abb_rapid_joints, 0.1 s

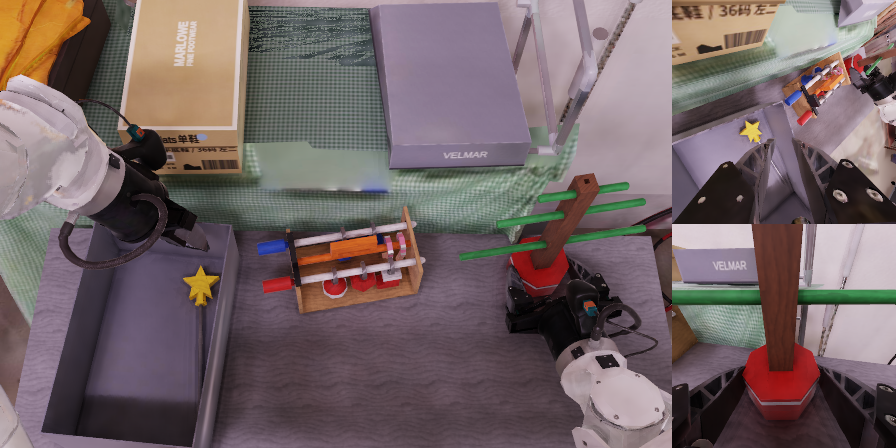R joints -98 -18 49 -112 59 -14 -26, 422 -270 -67, 91 16 -38, 18 -98 0, 72. L joints -48 -74 96 -98 -140 26 -45, 398 178 56, -2 -50 -87, -37 -80 47, 27. Camera 24 3 876, 44 0 -90, 1 -100 0
T_ROB_R: MoveAbsJ [-98.1,-17.9,49.4,-111.8,59.2,-13.6,-25.6], vmax, fine, tool0;
T_ROB_R: g_MoveTo 71.9;
T_ROB_L: MoveAbsJ [-48.5,-74.2,96.1,-97.8,-140.3,25.6,-45.4], vmax, fine, tool0;
T_ROB_L: g_MoveTo 27.5;

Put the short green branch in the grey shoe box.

T_ROB_R: g_MoveTo 30.8;
T_ROB_L: MoveAbsJ [-51.0,-78.1,92.1,-99.6,-141.2,25.0,-43.5], vmax, fine, tool0;
T_ROB_L: g_MoveTo 28.1;
